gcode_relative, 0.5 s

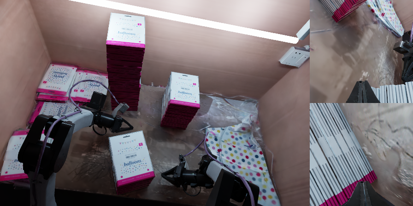R 217 -162 57, 11 83 -55, -29 -50 -82, 0. L 395 10 92, 4 -92 -39, -60 -33 73, 0. Camera 9 -8 893, 55 -8 -83, 8 -98 15

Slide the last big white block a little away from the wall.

T1 G91 G1 X120.1 Y-72.3 Z17.9 A-3.4 B-13.4 C-6.0 S0.0
T2 G91 G1 X22.9 Y-32.8 Z15.2 A7.0 B-15.4 C-2.9 S0.0
